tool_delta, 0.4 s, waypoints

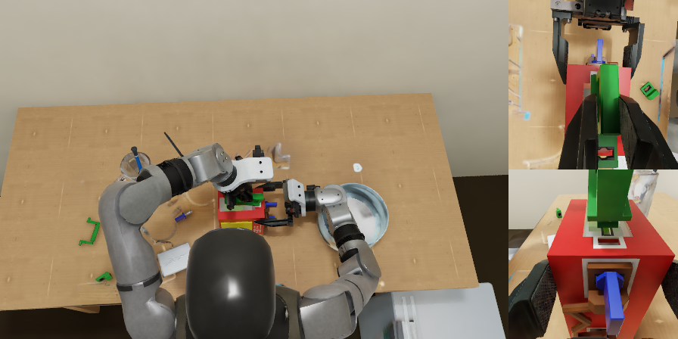R 18 930 303, -99 13 -4, -4 2 100, 72. L 2 856 303, 42 90 -6, 9 -11 -99, 14. Camera 1046, 1 92 39, 100 -1 0

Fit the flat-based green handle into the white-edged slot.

R500500500500500500460 L502498506501496500486
